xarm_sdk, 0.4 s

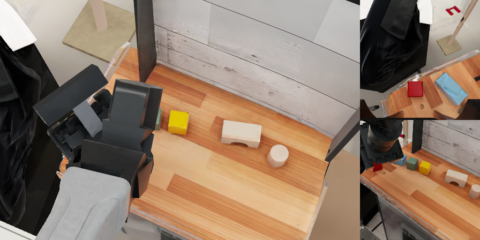R 309 132 52, 29 63 -73, 91 -41 0, 48. Camera 136 -82 780, 34 16 -93, 42 -91 0
arm.set_servo_cartesian([309.1, 132.4, 52.2, 179.7, -43.5, 65.9])
arm.set_gripper_position(553)

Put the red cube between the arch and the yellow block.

arm.set_servo_cartesian([307.3, 135.8, 56.6, 181.3, -44.0, 67.2])
arm.set_gripper_position(550)
